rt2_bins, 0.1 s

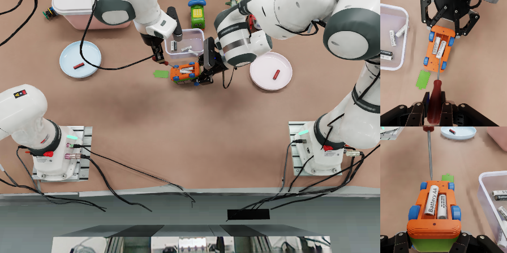R 284 -33 47, 3 72 -69, 100 -3 0, 61. L 279 94 187, -8 -8 -99, -97 -23 9, 23. Camera -242 -14 1030, 28 0 -96, -2 -100 -1

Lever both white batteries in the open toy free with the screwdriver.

0 129 127 128 128 128 128 194 130 131 126 129 131 127 254
